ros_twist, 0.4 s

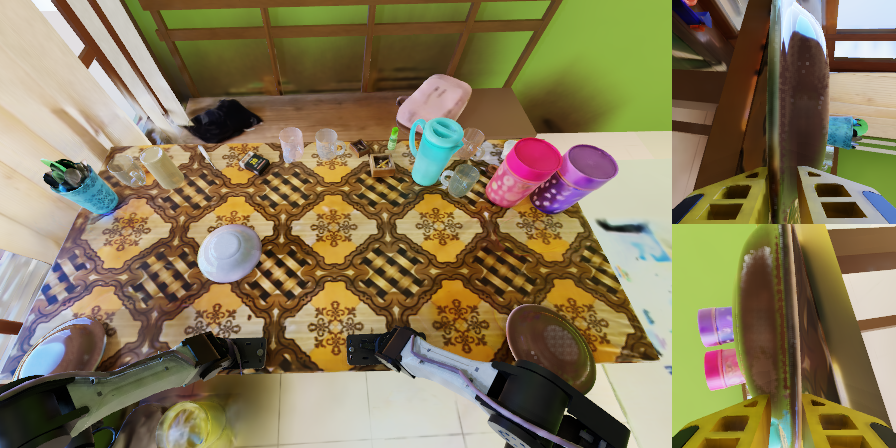R -83 -536 44, 72 -65 -25, -17 18 -97, 14. L -83 529 45, 72 65 -25, 18 18 97, 13. Camera -63 -72 782, 48 -1 -87, -3 -100 0

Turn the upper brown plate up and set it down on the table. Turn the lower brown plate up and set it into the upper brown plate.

right_twist: {linear: {x: 0.030, y: -0.027, z: 0.107}, angular: {x: 0.00, y: 0.00, z: 0.00}}
right_gripper: {position: 0.000}
left_twist: {linear: {x: 0.029, y: 0.027, z: 0.108}, angular: {x: -0.02, y: -0.01, z: 0.00}}
left_gripper: {position: 0.000}
